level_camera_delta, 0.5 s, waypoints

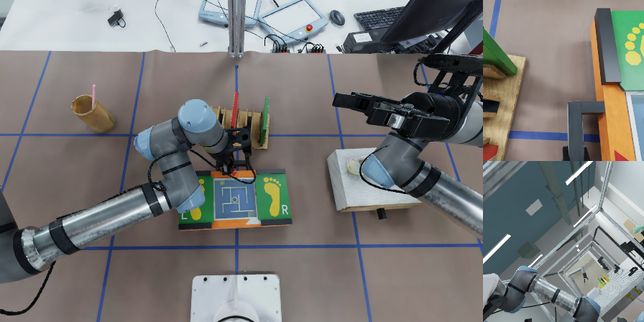R 169 306 202, -97 -23 -3, -18 65 74, 87. L -15 773 278, 26 97 -3, 5 -4 -100, 15. Camera 820, 2 94 35, 100 -2 0

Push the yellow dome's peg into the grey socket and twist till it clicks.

R500500500500500500501 L501495497504500499485
